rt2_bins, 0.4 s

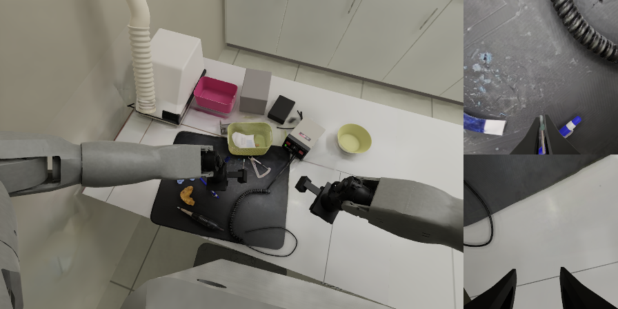R 352 -166 142, 3 9 -100, 93 -38 0, 40. L 379 159 41, -2 -17 -98, -98 -18 5, 5. Base. Head 14 66. Camera 145 72 878, 40 9 -91, 23 -97 1

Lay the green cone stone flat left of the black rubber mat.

0 128 128 128 128 128 128 142 144 175 150 128 124 127 255 128 128 128 128 128
